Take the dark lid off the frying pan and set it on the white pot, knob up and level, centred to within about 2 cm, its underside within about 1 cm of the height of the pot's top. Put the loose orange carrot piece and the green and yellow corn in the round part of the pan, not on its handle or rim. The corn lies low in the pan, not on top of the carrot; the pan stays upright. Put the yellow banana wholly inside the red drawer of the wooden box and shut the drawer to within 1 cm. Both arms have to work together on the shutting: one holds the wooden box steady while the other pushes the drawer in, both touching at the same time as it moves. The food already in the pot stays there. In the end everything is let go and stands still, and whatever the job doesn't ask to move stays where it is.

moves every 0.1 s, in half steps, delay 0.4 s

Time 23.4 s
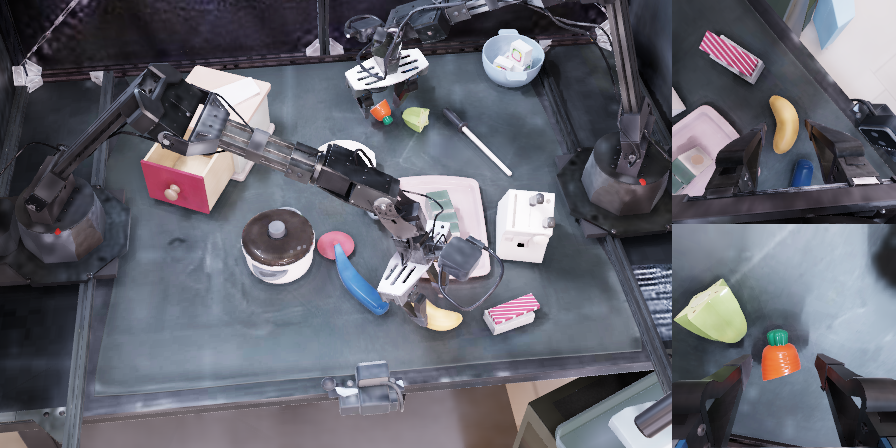C550 R519771545490598519410500456055 L536768430537590477445501416054

R504502499 L493526496
R504502499 L495520497
L497512497
L499504498
hold
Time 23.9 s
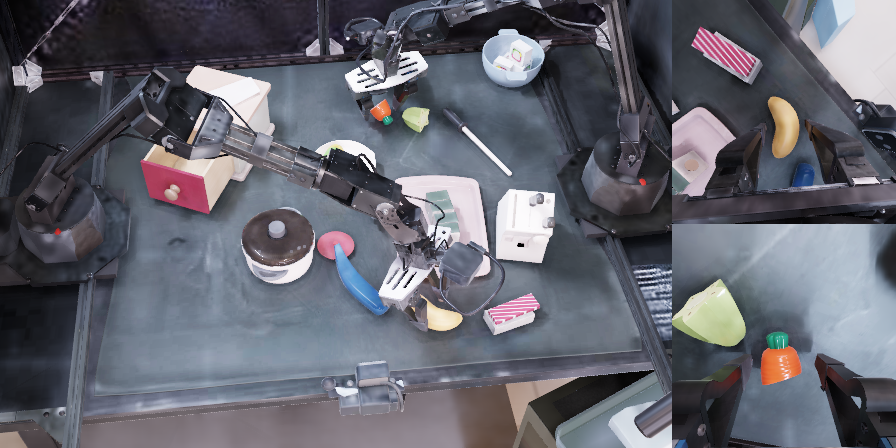C550 R519772545490598519410500456055 L536770429536591477445501417054

hold
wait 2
R498500500500500500464 L500500500500500500460
R499500498500500500464 L502500500500500500460
R499500498500500500476 L502500500500500500471
R498500500500500500486 L500500500500500500480
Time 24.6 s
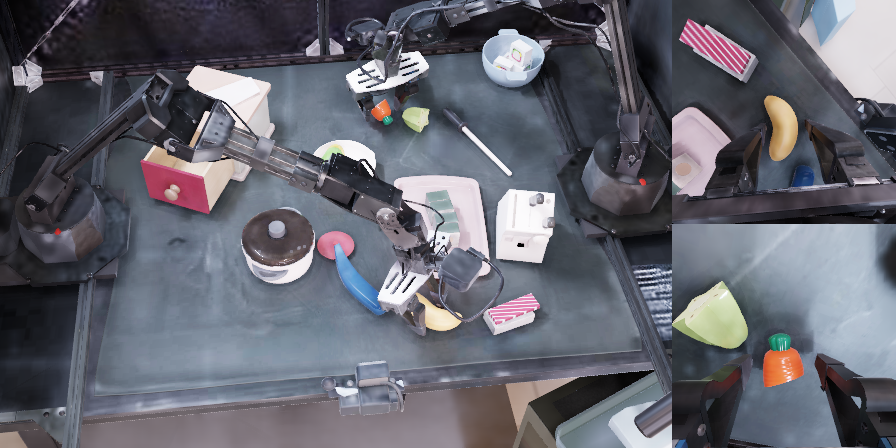C550 R520773545491598519410500456055 L535772429535591477444500417054

R498500500500498500486 L500502500500500500480
R500500498500498500486 L500500500500500500480
R494464501501500502490 L502462500501500496490
R487428501501500504490 L506422499499500494490
R478414472501508506490 L478404517508510494490
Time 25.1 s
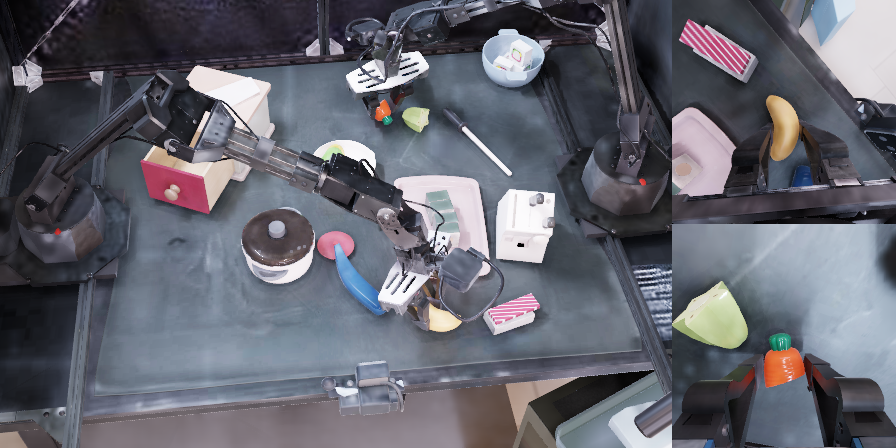C550 R520773545491598519410500457033 L535772429534591477444500417032

R468416441503516507490 L448400537515518495490
R457430394501526504490 L409418563525530498490
R450436363501530504490 L385438582531536499490
R450448353500532502490 L374448594533538499490
R453454358500532500490 L372454602535538500490
R470494399500522498490 L370460601534538502490
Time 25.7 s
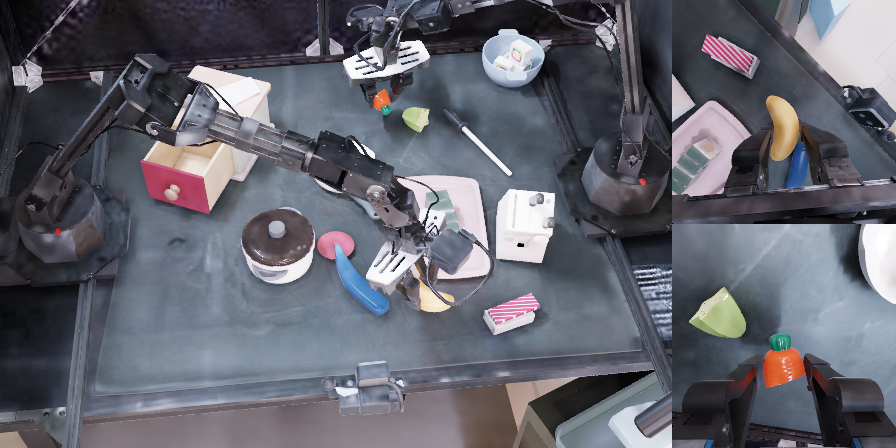C550 R518762540493598519406499466033 L529760432534592480437507423032

R485534439501512496490 L368462599534538506490
R493560476 L366466600533538508490
R497566495 L364468600535540510490
R500558498 L364472598534538512490
R501546496 L364472598532538514490
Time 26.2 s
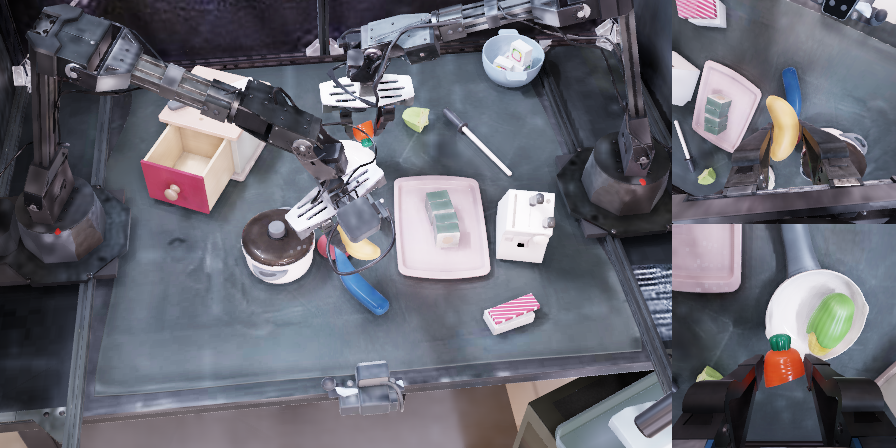C550 R510756512497598520401500489033 L503749451530595495416523452032

R503526497 L362476597531538517490
R503514497 L362476597531538517490
R503506497 L361480595532538522490
R503506497 L361482593531538524490
R503506497 L366490592529536525490
